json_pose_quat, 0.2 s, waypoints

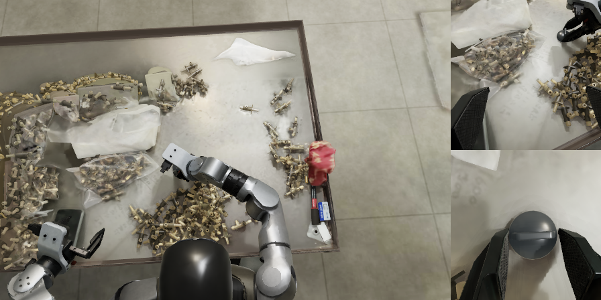R 337 80 14, 32 47 -82, 82 -57 -1, 39. L 161 272 206, 73 -33 -60, -39 -92 3, 82. Camera 61 -49 985, 31 -1 -95, -7 -100 -1
{"right": {"position": [0.337, 0.080, 0.014], "rotation": [0.142, -0.847, -0.441, -0.260], "gripper": 0.039}, "left": {"position": [0.161, 0.272, 0.206], "rotation": [0.102, 0.879, -0.170, 0.434], "gripper": 0.082}}

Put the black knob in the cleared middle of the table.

{"right": {"position": [0.336, 0.080, 0.017], "rotation": [0.142, -0.847, -0.441, -0.261], "gripper": 0.000}, "left": {"rotation": [0.101, 0.879, -0.170, 0.434]}}
